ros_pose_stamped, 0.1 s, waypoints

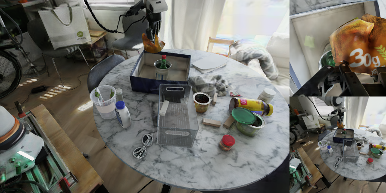R 737 -59 246, 9 8 -99, 95 28 11, 35. Camera 154 -572 571, 50 53 -69, 69 -72 -5
pose: {position: {x: 0.7371, y: -0.0589, z: 0.2457}, orientation: {x: 0.598, y: 0.799, z: 0.062, w: 0.012}}
gripper: {position: 0.0348}

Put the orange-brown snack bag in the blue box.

pose: {position: {x: 0.7464, y: -0.0395, z: 0.2564}, orientation: {x: 0.612, y: 0.788, z: 0.068, w: 0.000}}
gripper: {position: 0.0004}
